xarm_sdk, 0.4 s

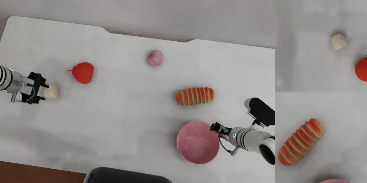R 319 -249 113, 26 19 -95, -40 -87 -28, 31. L 332 312 249, 16 -19 -97, 97 -12 19, 32. Camera 105 -11 1062, 31 5 -95, 15 -99 0
right.set_servo_cartesian([318.9, -249.3, 113.3, -163.4, -8.5, -27.4])
right.set_gripper_position(449)
left.set_servo_cartesian([332.5, 311.9, 249.4, 169.1, 9.4, 81.0])
left.set_gripper_position(466)

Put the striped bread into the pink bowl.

right.set_servo_cartesian([392.2, -202.5, 108.6, -161.6, -3.6, -55.2])
right.set_gripper_position(847)
left.set_servo_cartesian([332.5, 312.0, 249.4, 169.1, 9.6, 81.0])
left.set_gripper_position(472)
